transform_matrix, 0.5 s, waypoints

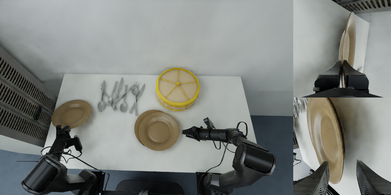R 239 -195 74, 18 79 -58, -17 -56 -81, 34. L 260 453 75, 81 13 -57, 57 6 82, 4. Camera 12 -1 990, 43 2 -90, 1 -100 -2
right matrix: 0.969 -0.172 0.178 0.239 -0.245 -0.557 0.793 -0.195 -0.038 -0.812 -0.582 0.074; gripper: 0.034
left matrix: -0.139 0.570 0.810 0.260 0.990 0.061 0.127 0.453 0.023 0.819 -0.573 0.075; gripper: 0.004

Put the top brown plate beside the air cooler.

right matrix: 0.969 -0.172 0.178 0.239 -0.244 -0.557 0.793 -0.195 -0.037 -0.812 -0.582 0.074
left matrix: -0.139 0.577 0.805 0.257 0.990 0.085 0.110 0.445 -0.005 0.812 -0.583 0.068; gripper: 0.032
